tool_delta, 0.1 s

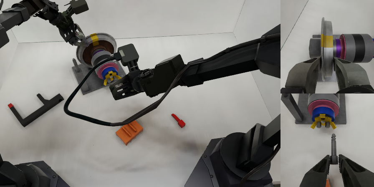R -46 536 404, -32 75 58, 89 3 45, 12. L -220 534 609, 44 87 21, 44 -1 -90, 23. Camera 715, -1 83 56, 100 1 0

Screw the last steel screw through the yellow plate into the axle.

R496491526497500497488 L500500500500500500477
